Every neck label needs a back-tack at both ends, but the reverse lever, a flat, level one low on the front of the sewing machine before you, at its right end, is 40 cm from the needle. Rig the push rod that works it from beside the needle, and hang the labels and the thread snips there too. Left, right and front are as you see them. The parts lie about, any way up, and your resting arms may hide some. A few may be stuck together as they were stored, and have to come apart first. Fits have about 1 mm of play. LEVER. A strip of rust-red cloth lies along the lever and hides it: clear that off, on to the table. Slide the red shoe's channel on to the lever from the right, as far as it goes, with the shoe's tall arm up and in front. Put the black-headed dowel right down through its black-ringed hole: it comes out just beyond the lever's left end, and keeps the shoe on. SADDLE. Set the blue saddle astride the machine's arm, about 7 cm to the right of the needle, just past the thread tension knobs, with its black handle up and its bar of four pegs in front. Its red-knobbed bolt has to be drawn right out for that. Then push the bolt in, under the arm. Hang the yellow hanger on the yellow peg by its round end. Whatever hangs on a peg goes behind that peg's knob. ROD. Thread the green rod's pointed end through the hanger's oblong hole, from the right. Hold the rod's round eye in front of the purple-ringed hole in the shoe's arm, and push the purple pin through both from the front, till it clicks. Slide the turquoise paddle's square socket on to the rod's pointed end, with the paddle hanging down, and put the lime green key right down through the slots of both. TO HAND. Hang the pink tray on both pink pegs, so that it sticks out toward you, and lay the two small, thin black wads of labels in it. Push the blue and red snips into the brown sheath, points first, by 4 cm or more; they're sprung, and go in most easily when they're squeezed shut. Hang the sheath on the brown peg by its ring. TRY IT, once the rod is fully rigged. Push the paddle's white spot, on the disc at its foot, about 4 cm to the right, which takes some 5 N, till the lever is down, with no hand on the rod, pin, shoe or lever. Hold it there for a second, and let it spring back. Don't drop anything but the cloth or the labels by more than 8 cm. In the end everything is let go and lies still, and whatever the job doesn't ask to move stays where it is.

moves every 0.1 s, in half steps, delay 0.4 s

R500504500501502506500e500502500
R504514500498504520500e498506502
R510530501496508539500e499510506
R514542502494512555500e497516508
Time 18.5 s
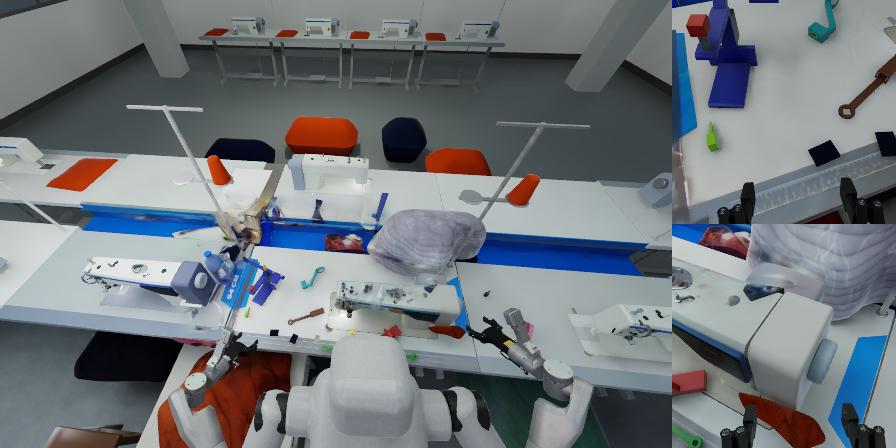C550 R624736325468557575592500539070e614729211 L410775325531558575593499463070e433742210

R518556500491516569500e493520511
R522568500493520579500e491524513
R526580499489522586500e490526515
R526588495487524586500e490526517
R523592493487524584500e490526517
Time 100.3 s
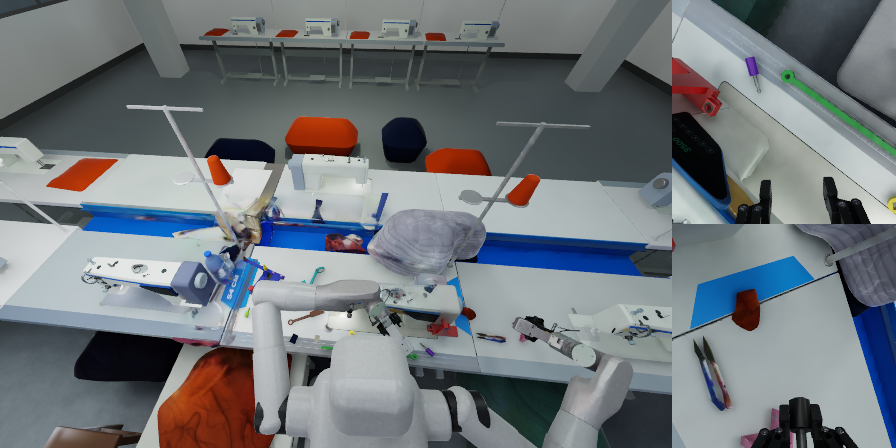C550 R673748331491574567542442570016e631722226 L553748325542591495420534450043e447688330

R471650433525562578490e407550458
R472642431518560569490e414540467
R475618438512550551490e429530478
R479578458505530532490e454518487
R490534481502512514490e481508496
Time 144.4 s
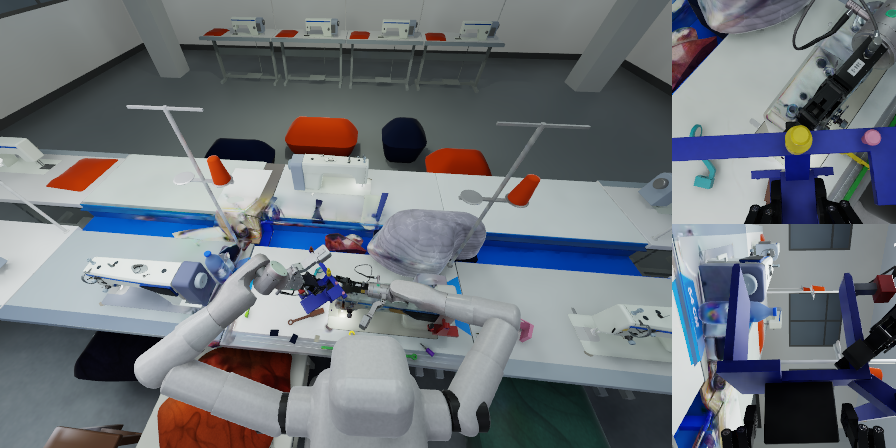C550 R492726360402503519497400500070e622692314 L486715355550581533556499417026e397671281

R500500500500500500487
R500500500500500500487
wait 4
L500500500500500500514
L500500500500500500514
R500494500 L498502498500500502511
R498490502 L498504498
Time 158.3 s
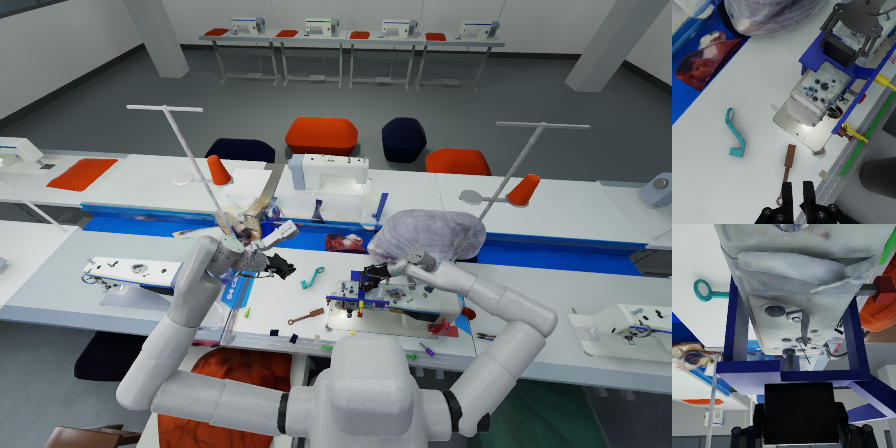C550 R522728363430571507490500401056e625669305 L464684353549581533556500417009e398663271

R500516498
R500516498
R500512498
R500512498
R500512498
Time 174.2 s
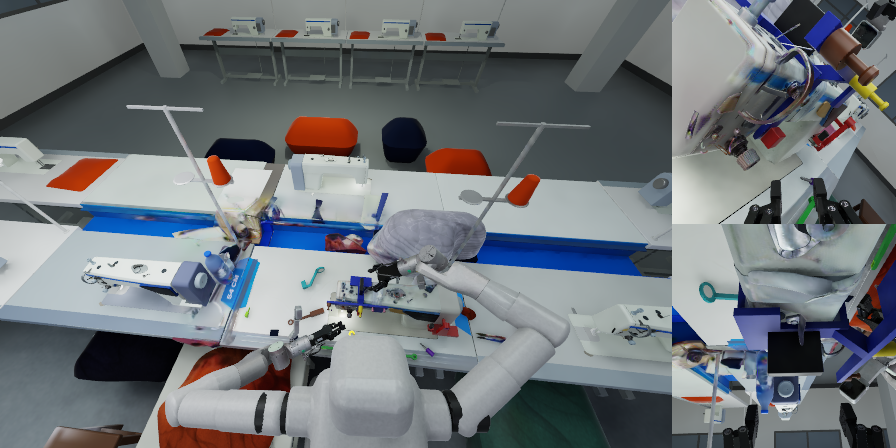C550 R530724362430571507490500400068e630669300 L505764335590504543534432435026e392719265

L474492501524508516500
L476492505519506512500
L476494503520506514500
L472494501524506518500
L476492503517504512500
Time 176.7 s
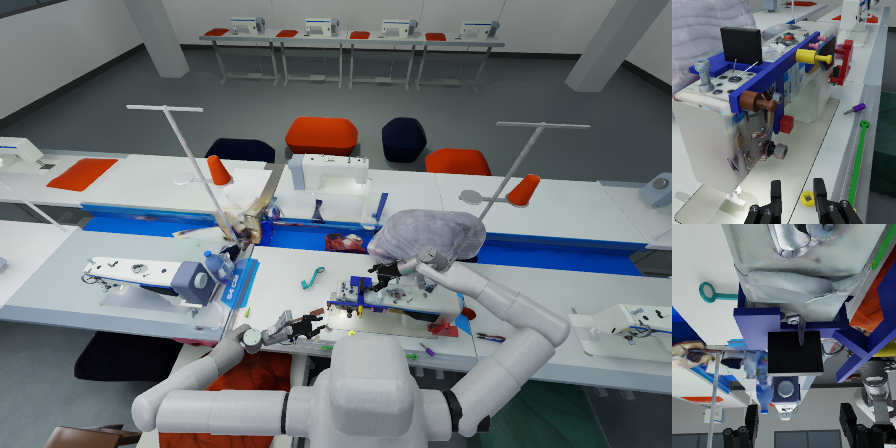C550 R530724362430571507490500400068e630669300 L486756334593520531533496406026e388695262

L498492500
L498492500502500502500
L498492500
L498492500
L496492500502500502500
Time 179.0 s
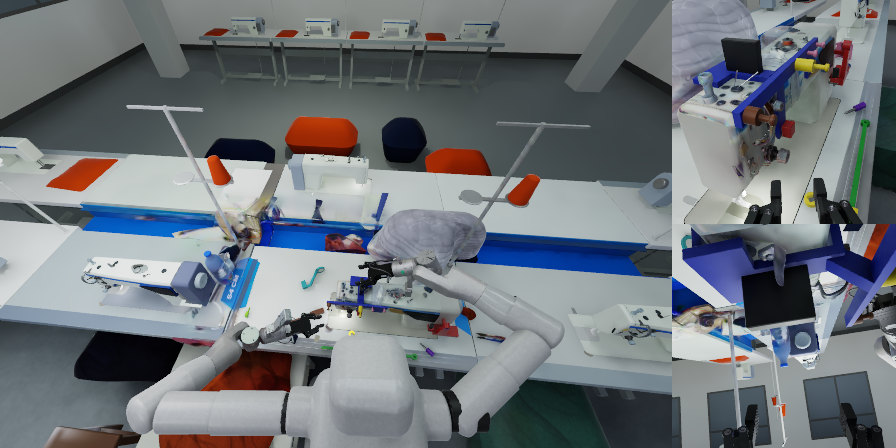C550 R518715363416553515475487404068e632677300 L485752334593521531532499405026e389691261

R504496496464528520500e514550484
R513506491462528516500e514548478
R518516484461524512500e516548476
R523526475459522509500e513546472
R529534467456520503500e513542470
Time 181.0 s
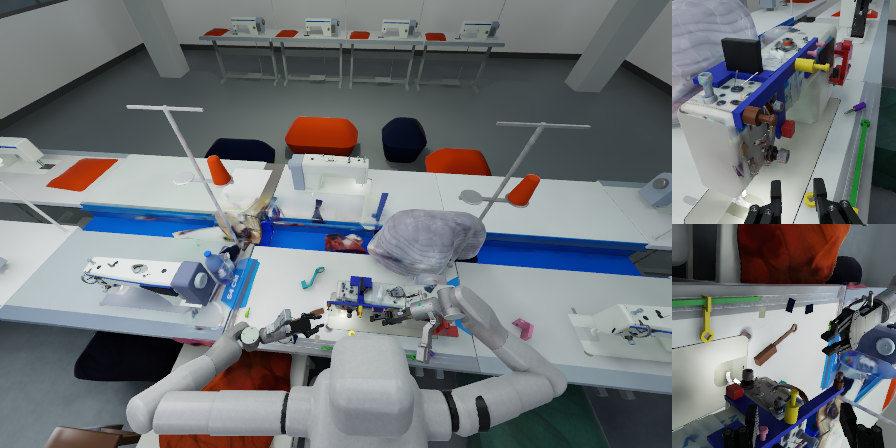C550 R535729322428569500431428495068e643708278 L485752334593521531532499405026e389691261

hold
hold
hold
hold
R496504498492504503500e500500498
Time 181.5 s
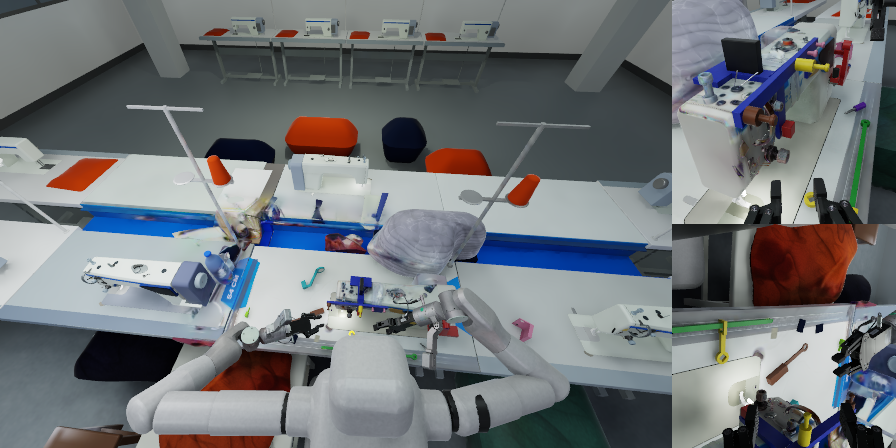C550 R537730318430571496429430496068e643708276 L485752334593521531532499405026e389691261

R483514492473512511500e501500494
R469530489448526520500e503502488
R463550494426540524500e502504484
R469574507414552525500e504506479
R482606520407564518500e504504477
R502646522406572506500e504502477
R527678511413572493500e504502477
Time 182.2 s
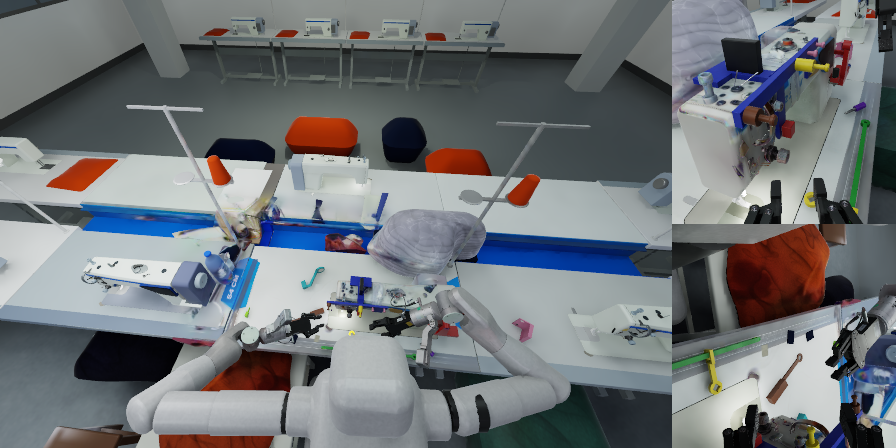C550 R531734317419557487442425532068e644709274 L485752334593521531532499405026e389691261

R549694489422566482500e504500477
R563686465435554477500e502500482
R559650453451540477500e502498486
R542594461470524483500e501498490
R518538480487508493500e500500496
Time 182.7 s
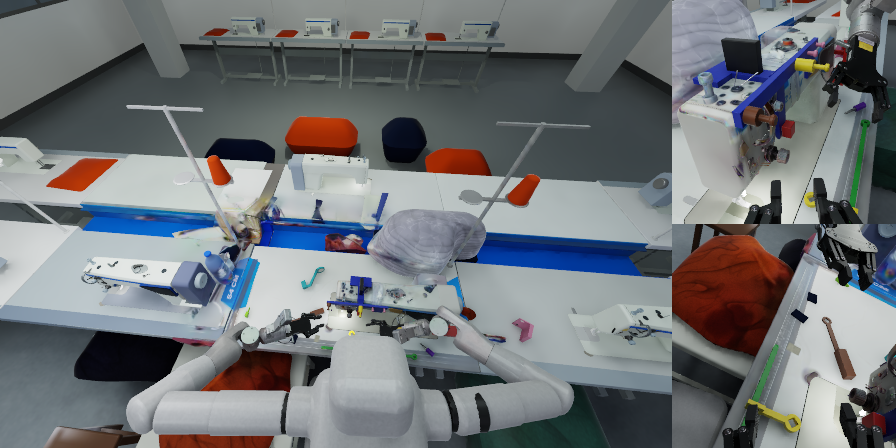C550 R531766322412547502486470594068e644709269 L485752334593521531532499405026e389691261

R505510493
R502504498
hold
hold
R492508499500500500474
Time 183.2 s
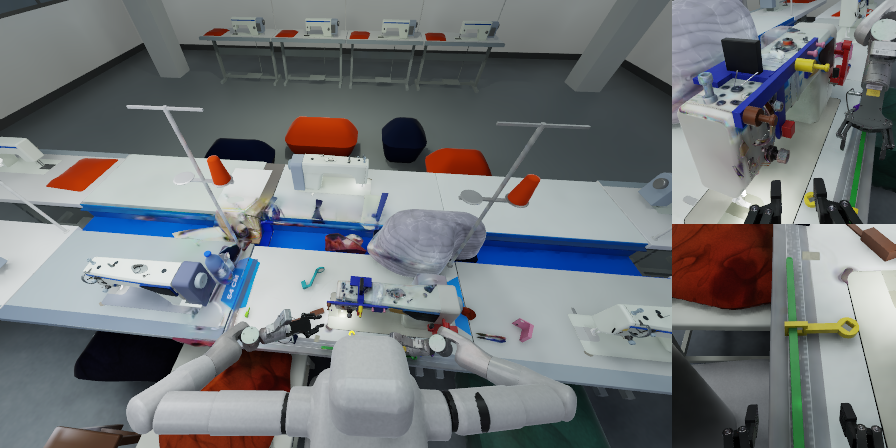C550 R541791315420559507509500600068e645709266 L485752334593521531532499405026e389691261

R484512500502500500474
R482516500502500500470
R482516500500498500483
R482518502500500500491
R480516502
R478518502
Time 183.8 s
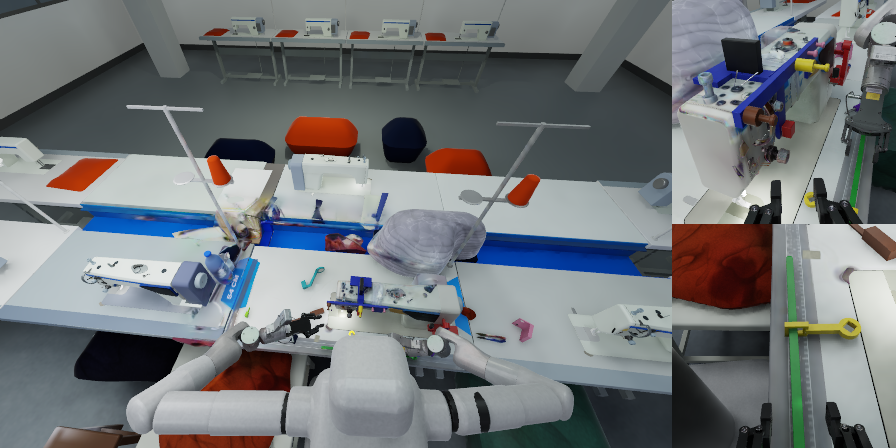C550 R539793315420559508509499600041e644711267 L485752334593521531532499405026e389691261

R476518503502500500500
R484512502
R484512500
R480518502
R482514500
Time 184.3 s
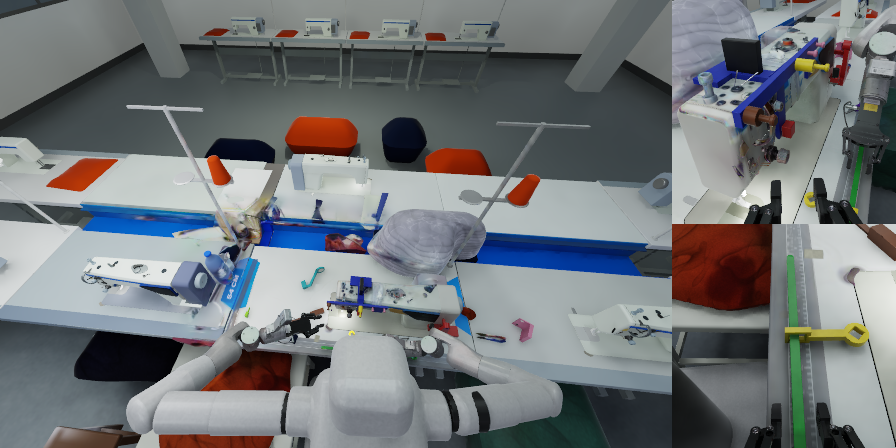C550 R534797316420559509509498600029e642717269 L485752334593521531532499405026e389691261

R492506499498500500472
R500502500500500500472
R500502500500500500484
R500500500500500500491
R500500500500500500491
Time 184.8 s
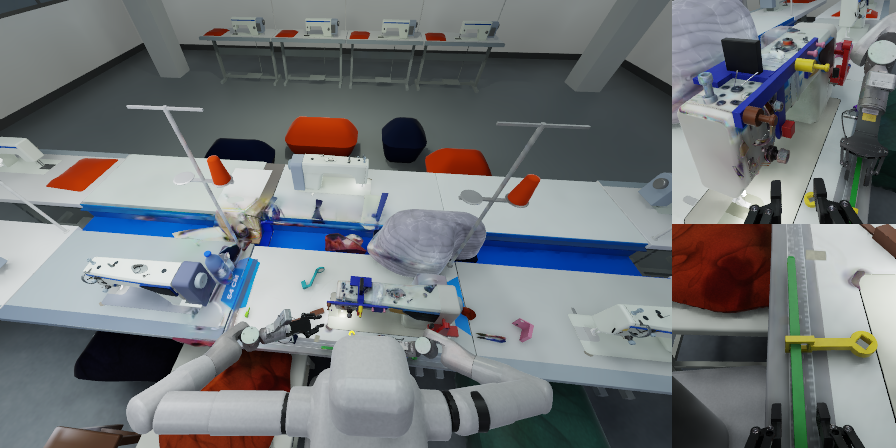C550 R530800316420559508509498600017e640721271 L485752334593521531532499405026e389691261

R500500500500500500491
R500480500
R500460500
R500448502
R500446504
R498446504
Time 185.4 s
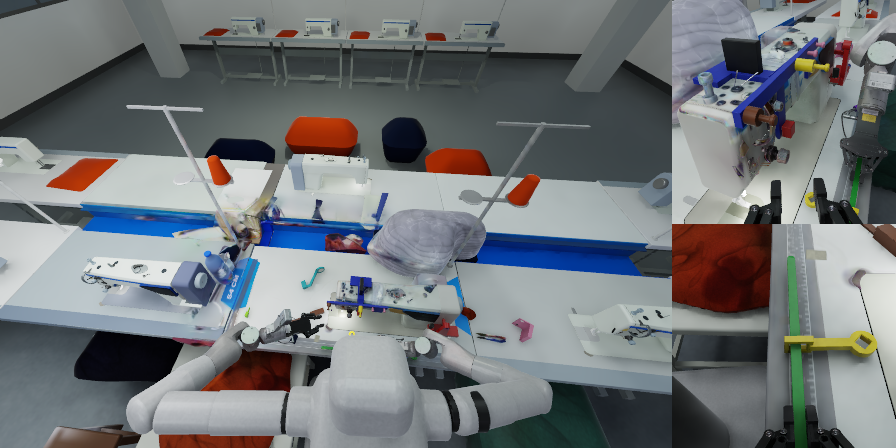C550 R531800316420559508509498600010e640721271 L485752334593521531532499405026e389691261

R498446504
R498446502
R500446504
R500446504
R500446504
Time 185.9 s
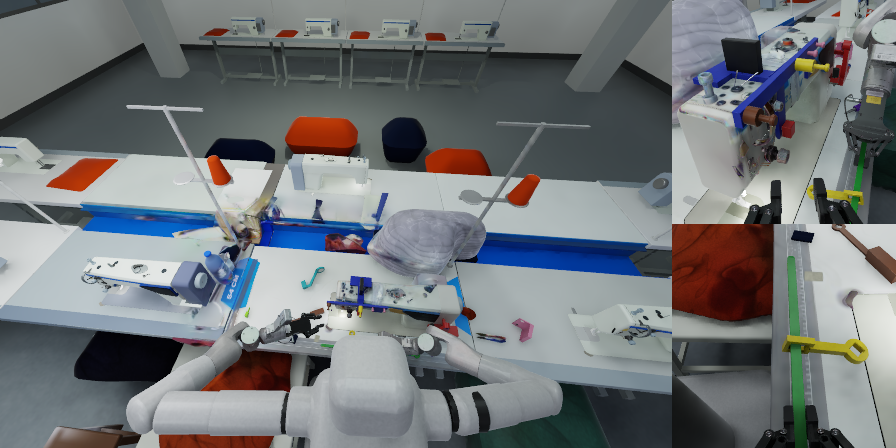C550 R531788316420559508509499600010e643715269 L485752334593521531532499405026e389691261

R498466502
R498486502
R498496502
R498496502
R498496500
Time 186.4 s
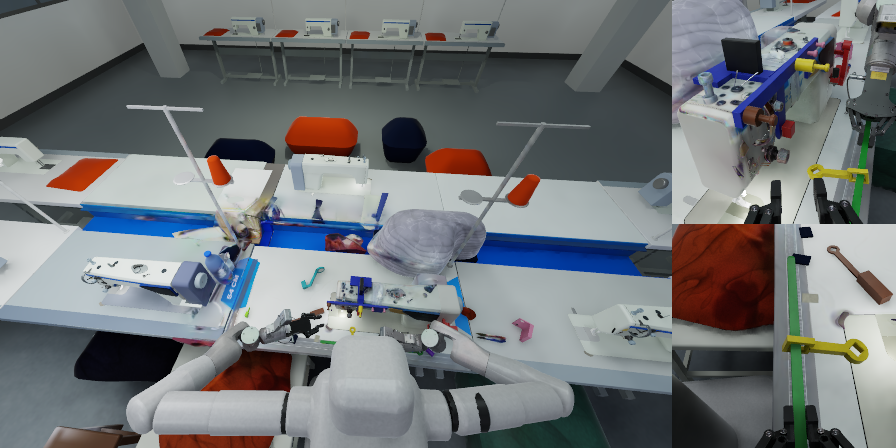C550 R531776316420559508509499600010e644709268 L485752334593521531532499405026e389691261

R498496500
hold
hold
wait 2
R506504503504500500491e502496496
R522514514518504496491e504486483
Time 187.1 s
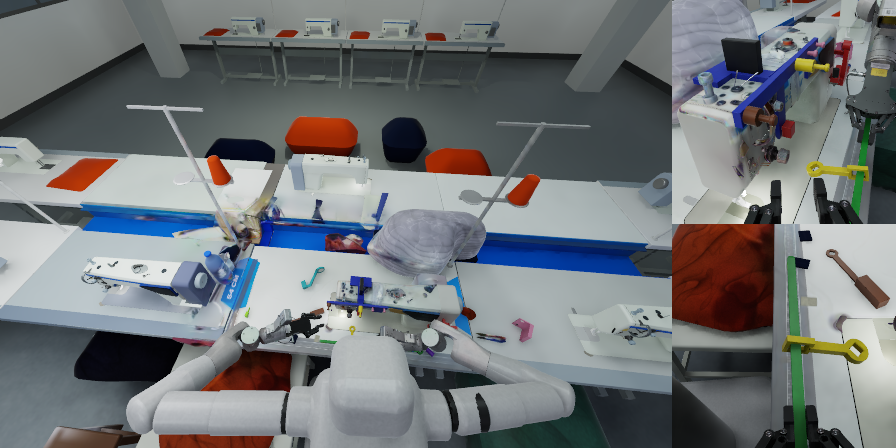C550 R530775316420559508509498600010e645708267 L485752334593521531532499405026e389691261

R543522522533508492491e509472469
R552522512539506492491e510458463
R552514494542502493491e510446465
R542502475540494496491e507442471
R527494457532488499491e504444481
R513490456522488500491e501454490
R506494465510492501491e500470496
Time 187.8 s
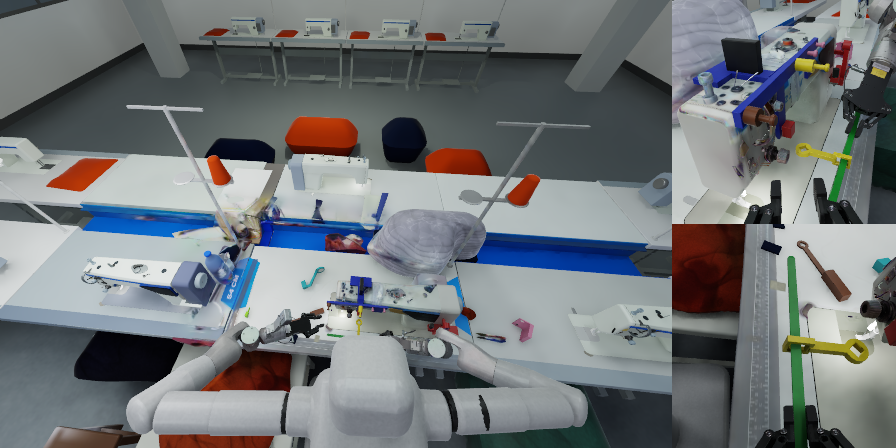C550 R538777322423557528512470595010e646702263 L485752334593521531532499405026e389691261

R502498484e500486500
R501502494
R502502498
hold
hold
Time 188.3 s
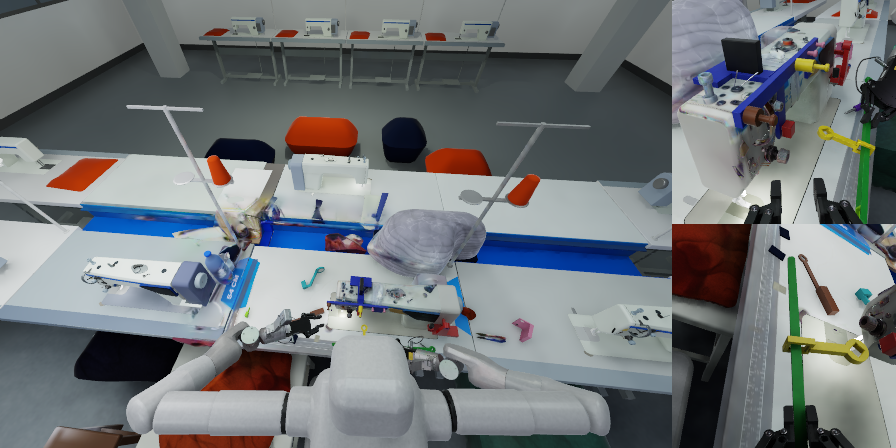C550 R543775314421550534504449586010e647692259 L485752334593521531532499405026e389691261

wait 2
R500500502502500500491e500502500
R499500506510498499491e500506500
R496498515518498500491e500514500
R492496521525498503491e500524500
R492492523531498505491e500530496
R494490523535498504491e499532488
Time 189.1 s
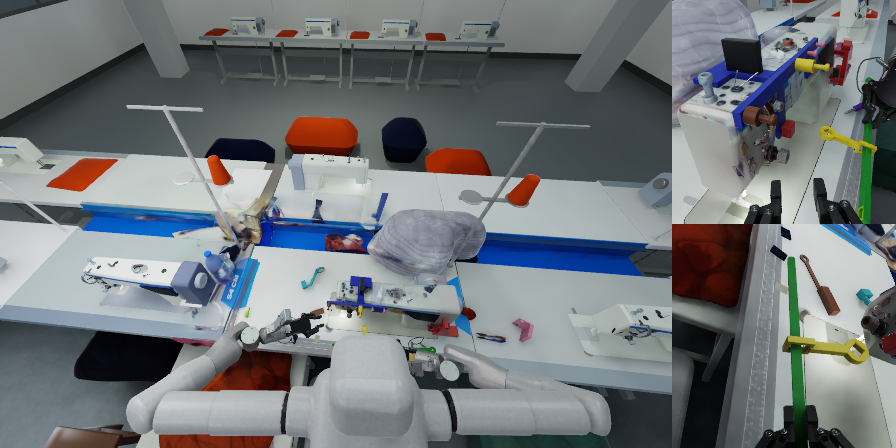C550 R543775315421549535503446584010e647692259 L485752334593521531532499405026e389691261

R498490514535498504491e498534480
R504494504535500506491e497534472
R510496497533502506491e494530466
R517496492533502504491e494526462
R523494485530500503491e493518458
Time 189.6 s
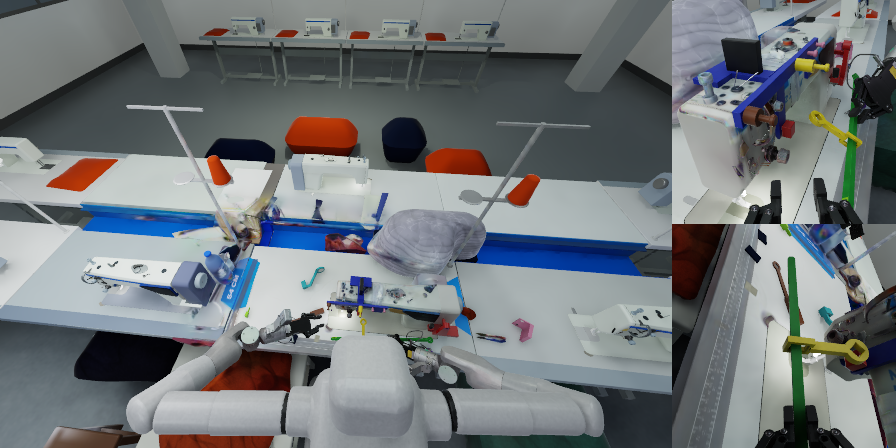C550 R542771322418534546503422562010e647698257 L485752334593521531532499405026e389691261

R526500479526500499491e493510456
R527502475522502498491e494504460
R525504473516500498491e494500466
R520506478512500497491e495500472
R513506487506500499491e496500482
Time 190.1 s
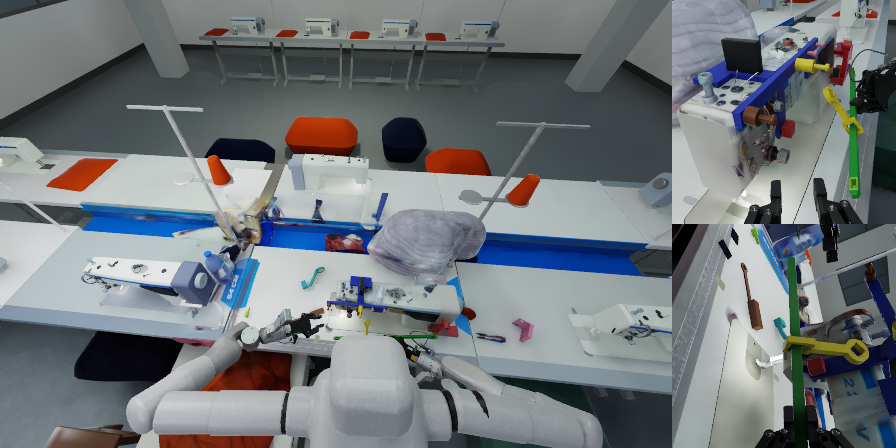C550 R546768321417515553504406534010e645703249 L485752334593521531532499405026e389691261

R506502495e499500492
hold
hold
hold
hold
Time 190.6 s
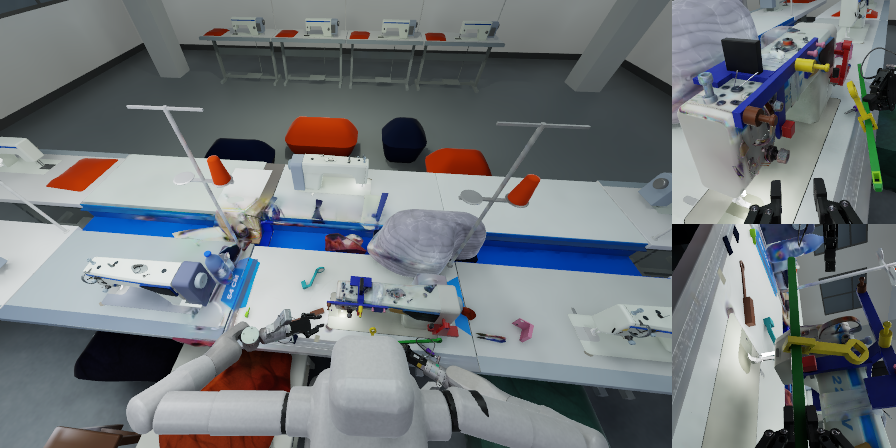C550 R550768316416511554503403525010e644703243 L485752334593521531532499405026e389691261

L504502502e500508502
L517508504494500499500e498524504
L533516506485500496500e499544510
L549518507479502494500e500560518
L564516501473506495500e505572526
L580512493469510493500e509580531
L591508484469514493500e516584538
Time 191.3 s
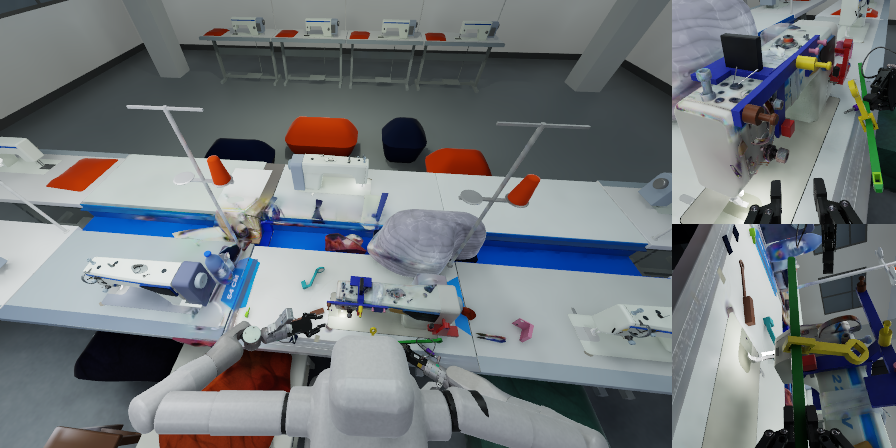C550 R550768316417511554503403525010e644704243 L488754335593522530532494405026e389696263

L594500474469518495500e523580546
L591492464472522497500e527572549
L584488459475524497500e529562549
L572486460480522498500e529550545
L553486466486518500500e524536536
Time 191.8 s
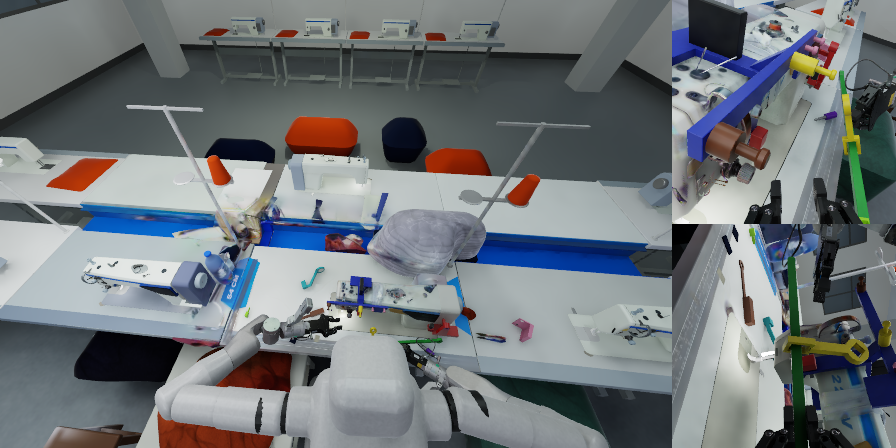C550 R550768316416511554503403525010e644704243 L507759332595527514523466409026e392713270

L532490476492512501500e514520521
L513496491e507508509
L504498498
hold
hold
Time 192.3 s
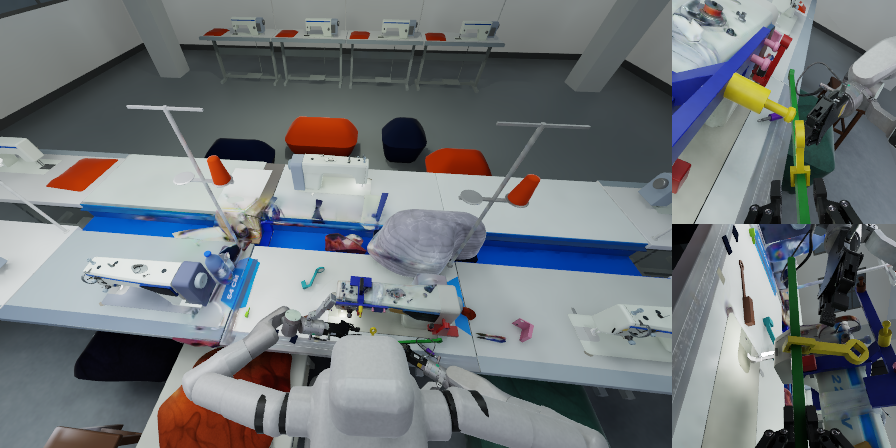C550 R550768316416511554503403525010e644704243 L522757323596527494508452413026e397725279

hold
L512504499
L524506497
L530506497
L530506497
L520506500
L520506498
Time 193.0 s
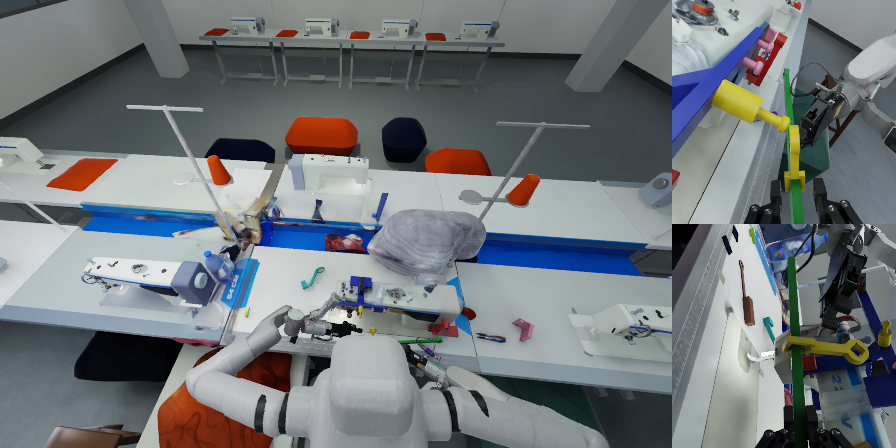C550 R550768316416511554503403525010e644704243 L525757323596527493507451413026e399727281

L524508499
L524506497
L524506497
L526508497
L520506498
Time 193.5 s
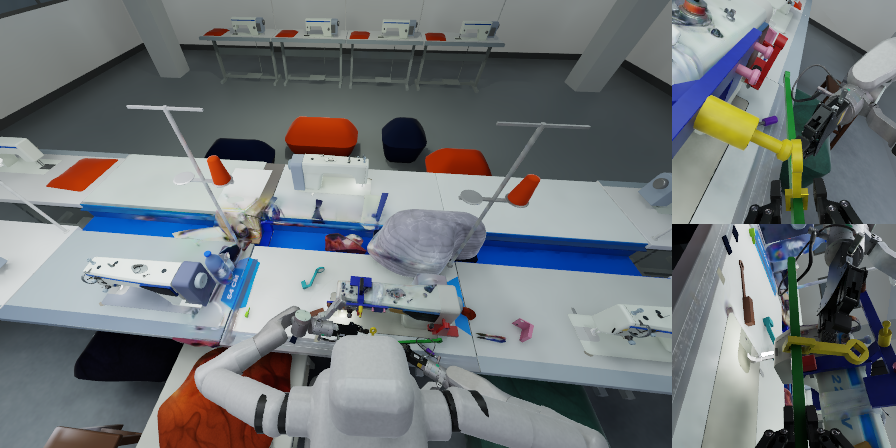C550 R550768316416511554503403525010e644704243 L531758322596527493507451413026e402731284

L508502499502500500473
L500502502502500500473
L500500500500500500485
L500500500500500500493
L500500500500500500493
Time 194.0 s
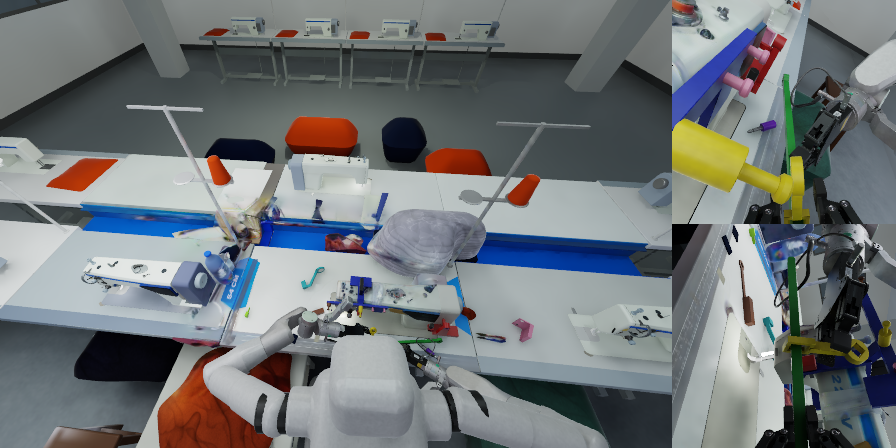C550 R550768316416511554503403525010e644703243 L536760322596527493507451413015e405735286

L500500500500500500493
R512502501 L491498495512500501493
R524502499 L485496492524500501493
R524506499 L485500492520500502493
R522508498 L481498492512502501493
R526506499 L473498495510502501493
R524508497 L475498497510500501493
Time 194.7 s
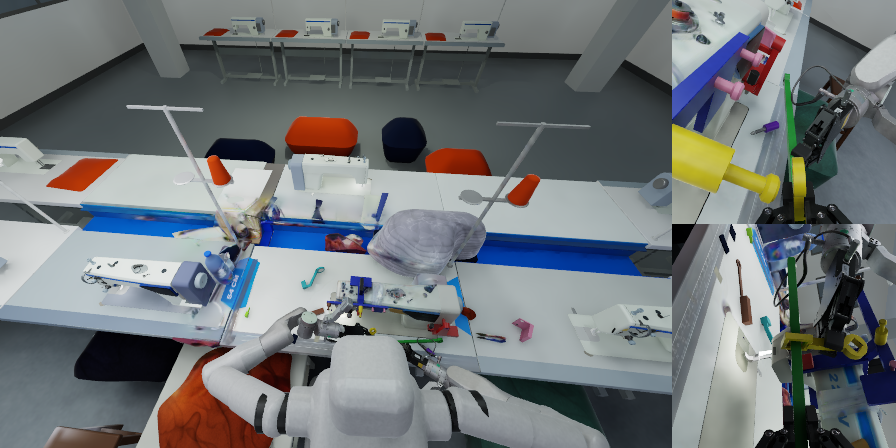C550 R552768317417510554504403524010e645702244 L535759321596528495507460409008e404733285

R522508498 L477498496
R520506498 L477496496
R520508498 L478498500
R518508496 L480498500
R516506498 L482498500502500500493
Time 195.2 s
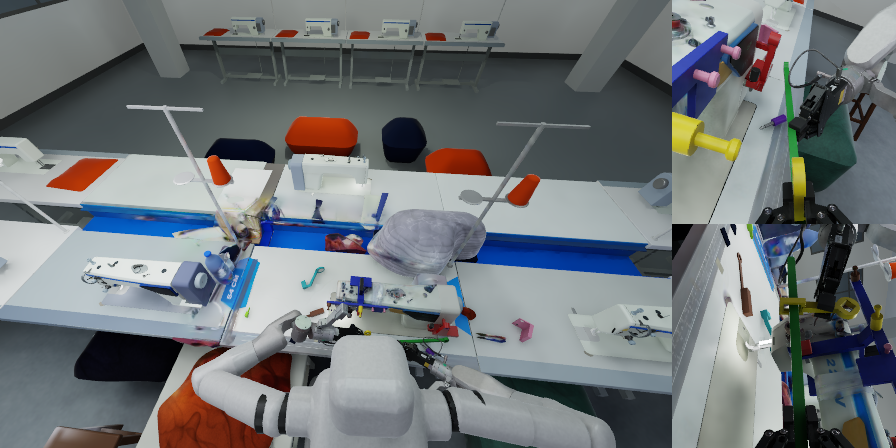C550 R557768317417510554504403524010e646698248 L530759320596529497507468406008e400729282

R514506496e497504476 L484498500
R514506496e494510464 L486498500
R516504500 L486498502
R514504502 L488496501
R510504499 L488496499
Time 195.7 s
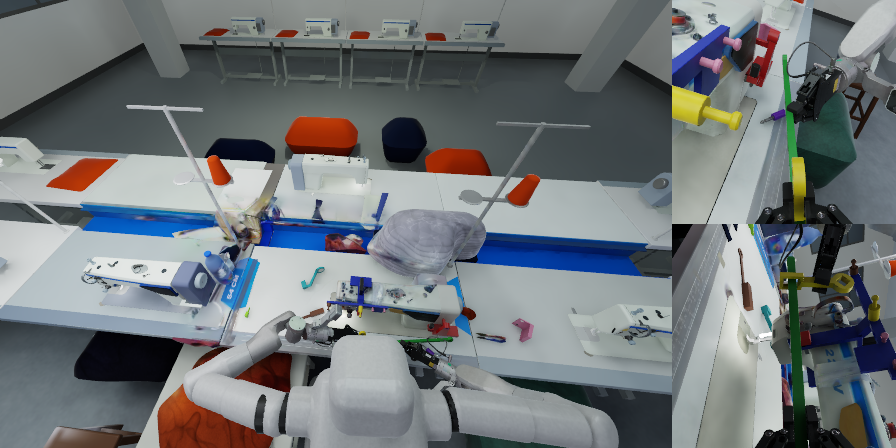C550 R561768317416510553503403524010e646695250 L525759319596529497506469405008e397725278

R508504499e493510471 L492498499
R508504499e492512467 L492498499502500500493
R510500503 L492498501
R508502501 L492498501
R508504501 L494498501
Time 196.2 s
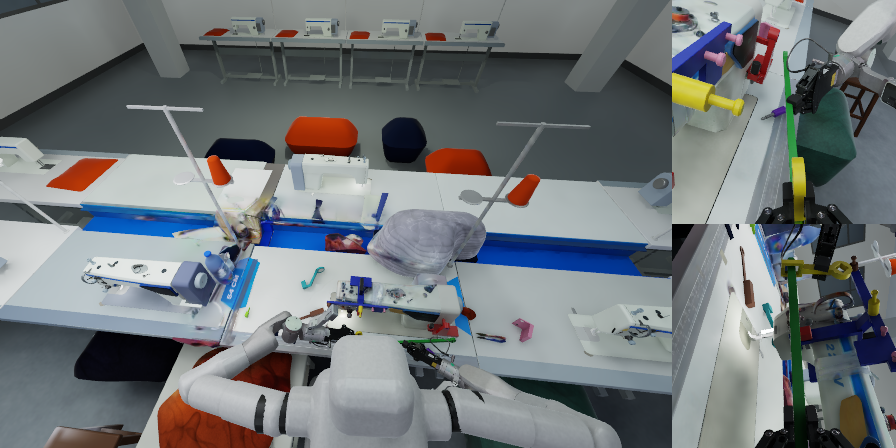C550 R564769317416511553503403525010e646697245 L522759319596529497507469405008e395722277

R508504499e494508479 L494498501
R506502499e493510475 L494498501
R508500503 L492498501
R508502503 L492498501
R506504499 L494498501
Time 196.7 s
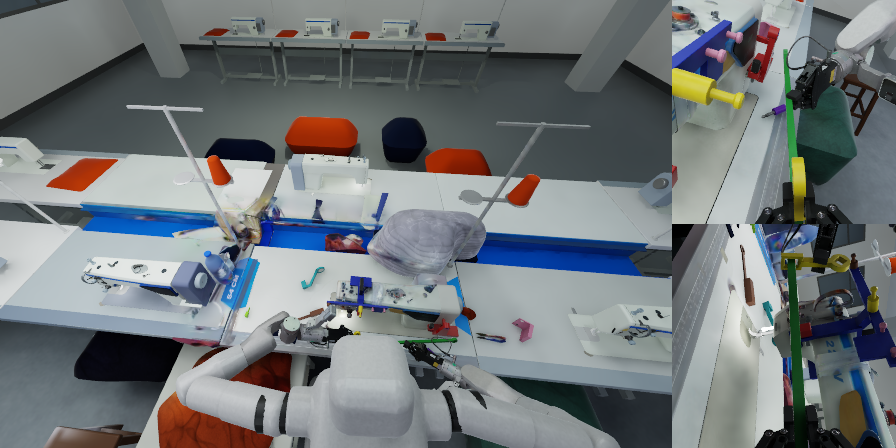C550 R565769317416511553503403525010e645698241 L520758319595530497507470405008e395721276

R506502499e494506483 L494498501
R506502499e494508481 L494498501
R508502503 L494498501
R506502501 L494498501502500500493
R504502500 L494498501
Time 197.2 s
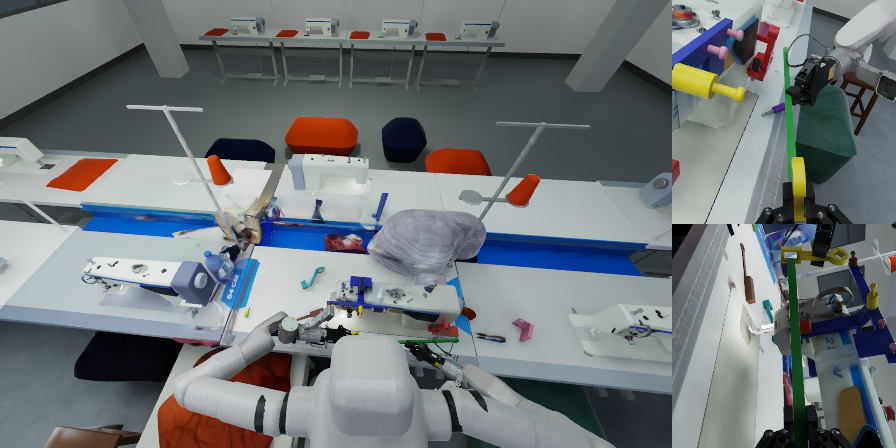C550 R567769317416511553503403525010e644699239 L519758319595530497507470405008e394720275

hold
Re495504489
Re495504490
R504500502
R502500502
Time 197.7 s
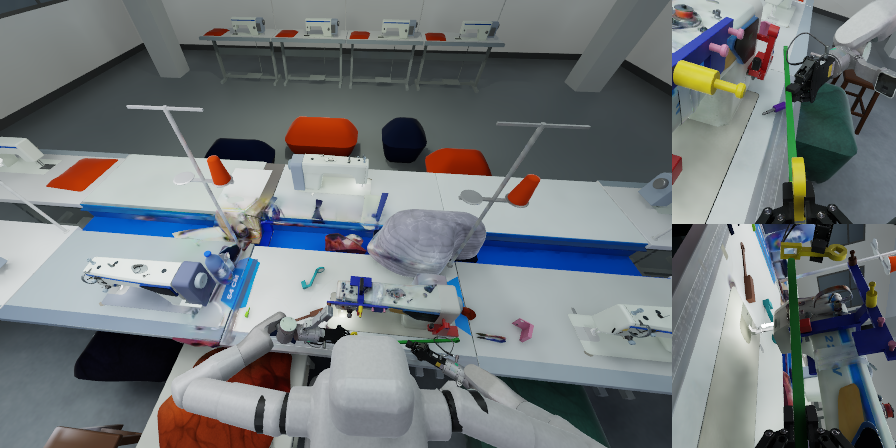C550 R568769317417510554504403524010e643700236 L517758319595530497507470405008e394719274

hold
hold
hold
hold
L501496506508500499493e500500500
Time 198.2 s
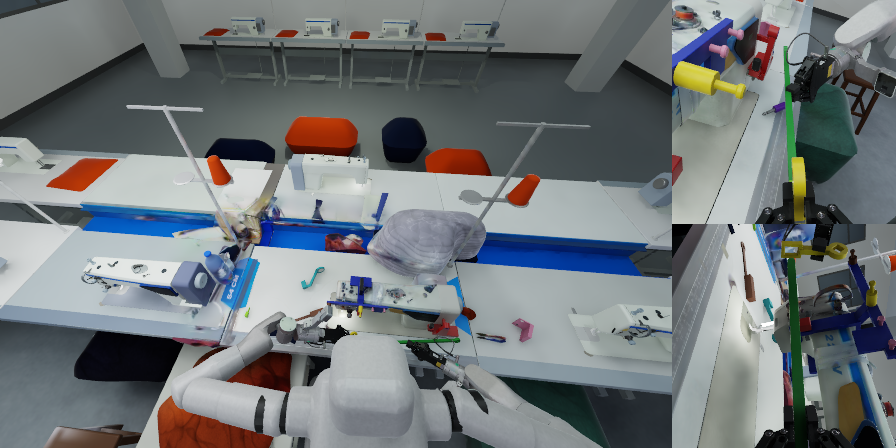C550 R568769317417510554503403524010e643701236 L517758319596530497507470405008e393719274

L498490520528502495493e500500500
L493482531548506493493e500500500
L489482529556510494493e500500498
L490484519552512494493e500500500
L493490509534510496493e500500500
L496498504512504499493e500500500
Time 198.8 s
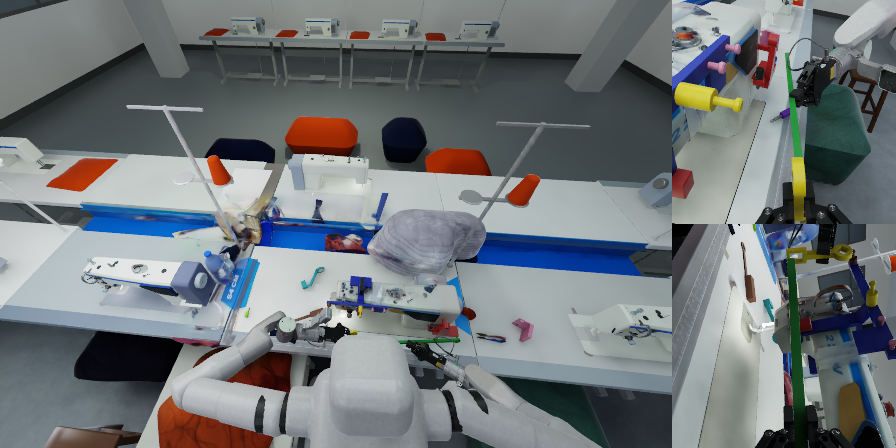C550 R568769317417511554503403524010e643701236 L517756321596527500504485401008e393719274

L498500504
hold
hold
hold
L527484509492494481493e511526507
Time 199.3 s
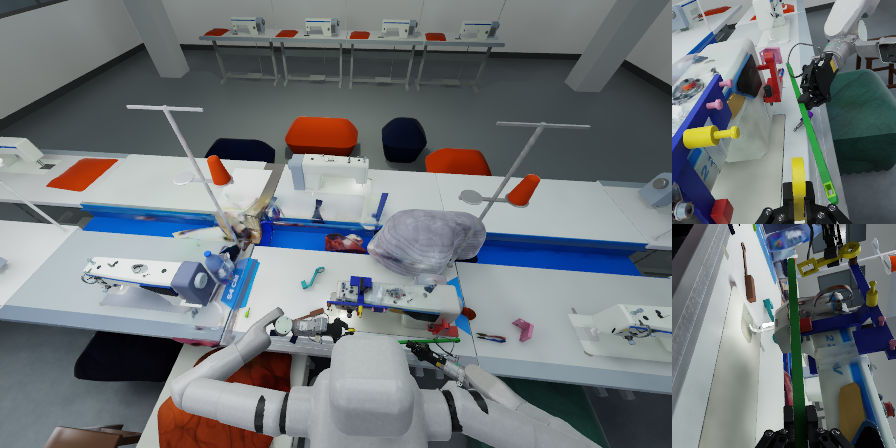C550 R568769317416511554503403524010e643701236 L516753325597524500497516401008e394720274

L566456529474482445493e534576516
L566458533469478439493e544588513
L532490515481490470493e525548505
L506502501493498493493
hold
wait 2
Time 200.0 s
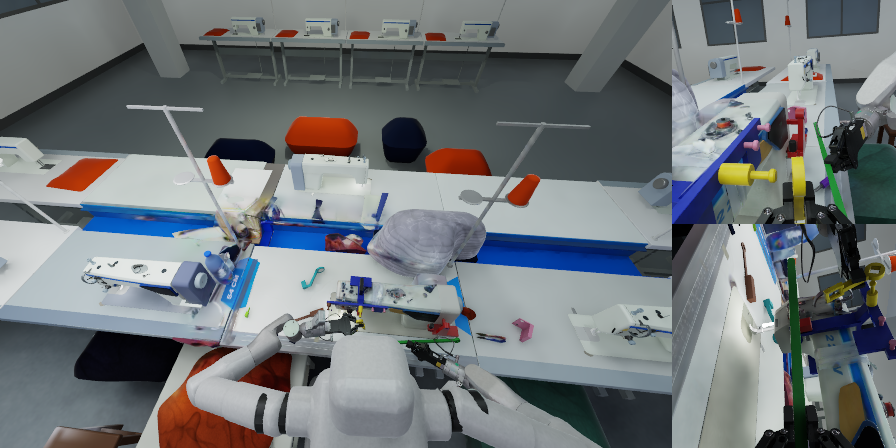C550 R568769317416511554503403524010e643701236 L526746330599492510510499401008e399730276

hold
L500502504
L501502506
L501500508
L501500510502500502493
L501500508
L501500508
L501500508
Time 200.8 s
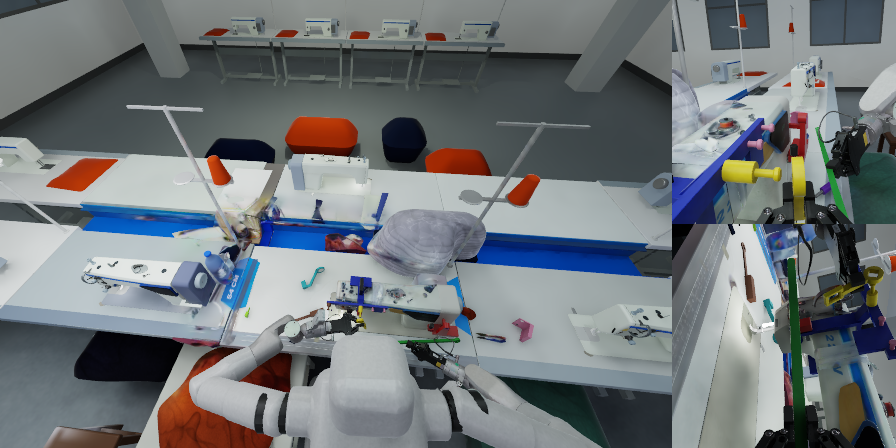C550 R568769317416511554503403524010e643701236 L526746331599492511511499401008e400731277

L501498510
L501498512
L501498510
L501498508
L501498508
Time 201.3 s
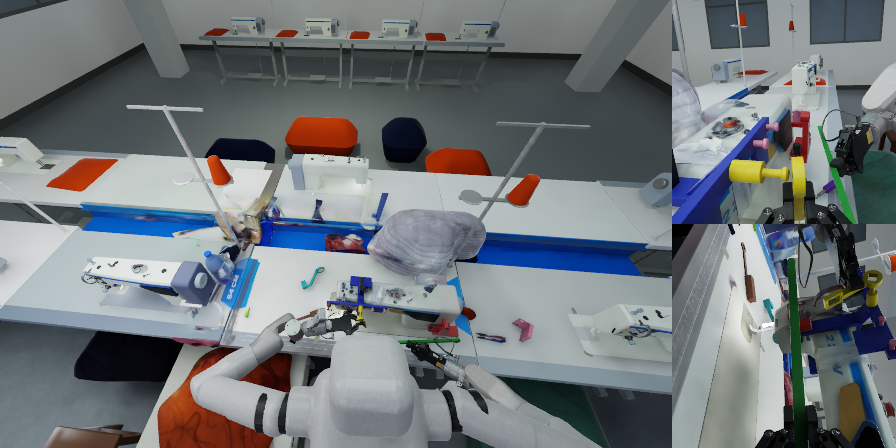C550 R568769317416511554503403524010e643701236 L526747332599493511511499401008e400732278

L499498510
L499498512
L501498510
L501498508
L501498510
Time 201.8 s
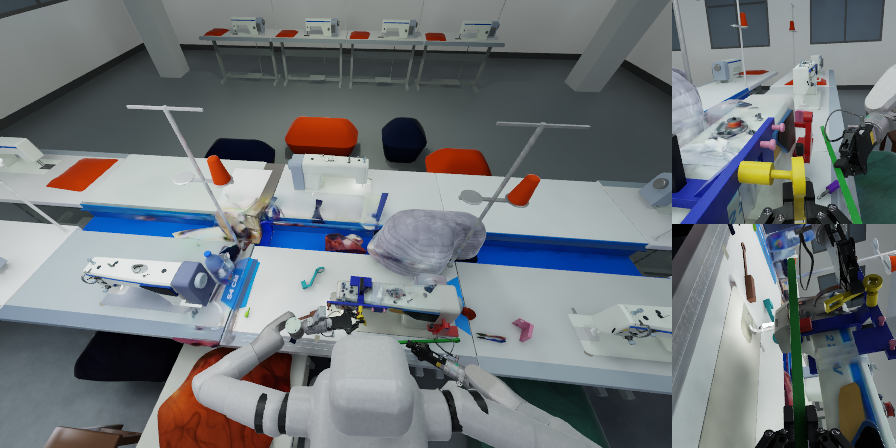C550 R568769317416511554503403524010e643701236 L526747334599493511511500401008e401733279

L501500512
L501498512
L501498508
L500498504
hold
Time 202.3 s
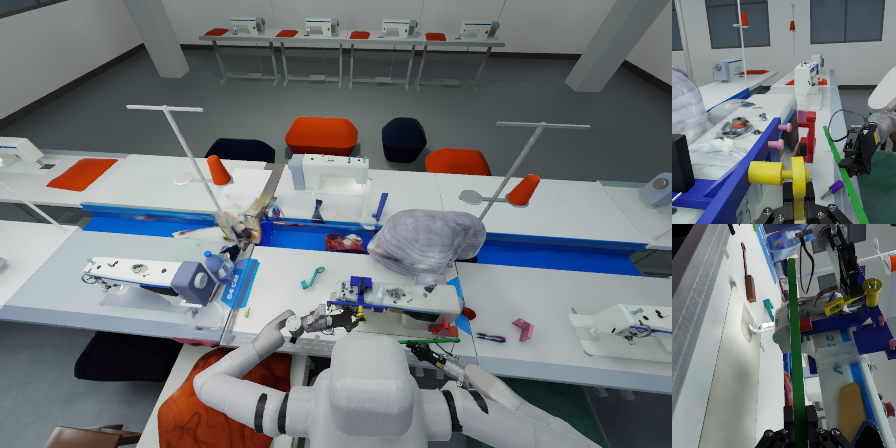C550 R568769317416511554503403524010e643701236 L526747336599493511511500401008e402733279

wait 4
L500504500
L500506500
L500506500500500500514
L500504500498500500512
L500504500498500500509
hold
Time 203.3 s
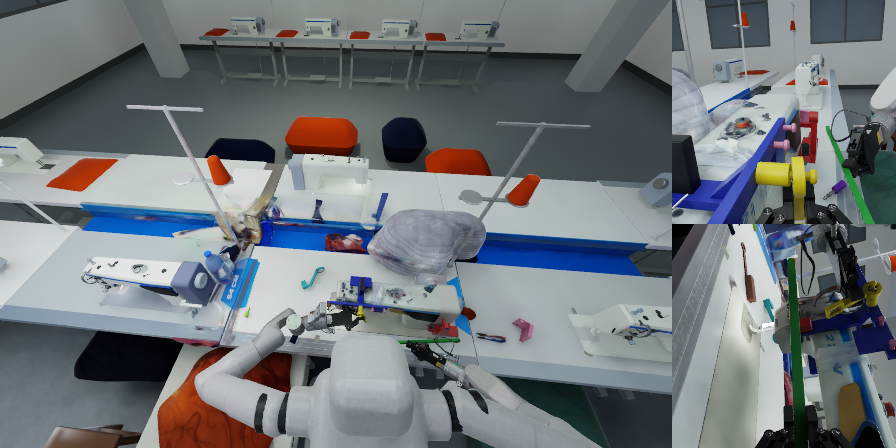C550 R568769317416511554503403524010e643701236 L526747337599493510511500401008e402734280

hold
hold
hold
L492502497
L483502496
